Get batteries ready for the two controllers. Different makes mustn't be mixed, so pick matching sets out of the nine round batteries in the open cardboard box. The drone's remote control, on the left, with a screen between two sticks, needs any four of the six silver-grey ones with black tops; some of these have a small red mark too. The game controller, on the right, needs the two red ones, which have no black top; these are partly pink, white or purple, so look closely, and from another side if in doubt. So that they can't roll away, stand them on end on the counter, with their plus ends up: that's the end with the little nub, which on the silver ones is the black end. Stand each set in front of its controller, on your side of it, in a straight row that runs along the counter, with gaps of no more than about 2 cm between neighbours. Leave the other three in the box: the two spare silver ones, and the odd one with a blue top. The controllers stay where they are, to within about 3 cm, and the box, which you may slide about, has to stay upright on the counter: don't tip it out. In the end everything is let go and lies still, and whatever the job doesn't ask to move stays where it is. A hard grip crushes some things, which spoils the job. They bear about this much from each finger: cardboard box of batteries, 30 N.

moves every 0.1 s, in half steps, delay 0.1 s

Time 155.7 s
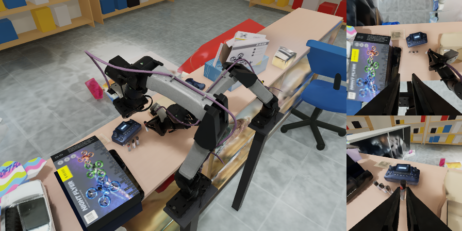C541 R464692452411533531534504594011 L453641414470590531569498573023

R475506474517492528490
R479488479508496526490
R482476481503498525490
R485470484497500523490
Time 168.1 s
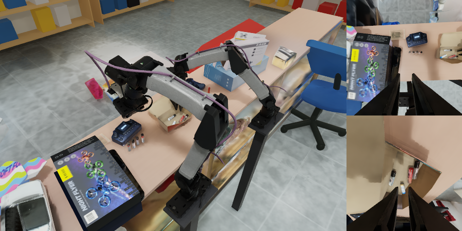C541 R501697486499599484590494458019 L453641414470590531569498573023

R517500500500502492500
R513500502500502494500
R507500501
hold
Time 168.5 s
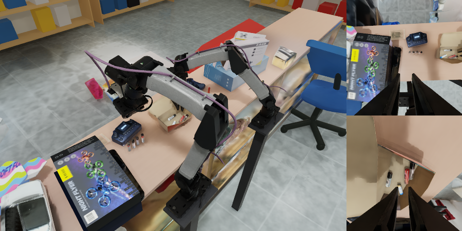C541 R503697485503599483590490457019 L453641414470590531569498573023

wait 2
R501508501
R503514500
R504522501
R503524500500500500500
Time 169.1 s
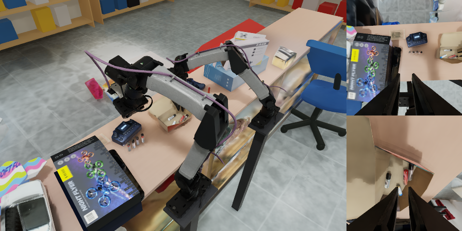C541 R504698485504599483589489456019 L453641414470590531569498573023

R497524500
R494524500
R496528499
R496528499501500501500
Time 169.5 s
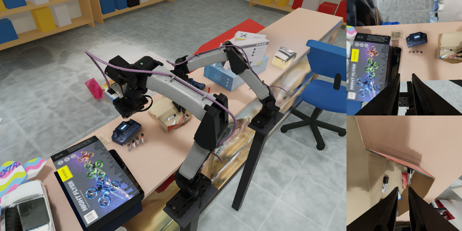C541 R505701485505598483589488456019 L453641414470590531569498573023

R496530499
R496532499
R499536499
R497536497
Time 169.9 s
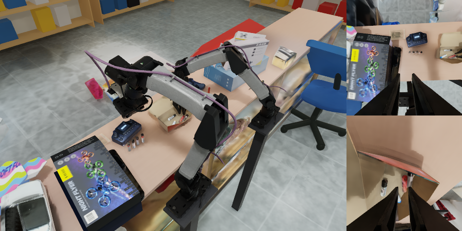C541 R505704485505598483589488456019 L453641414470590531569498573023

R497534497
R497534497
R497528497
R496528496
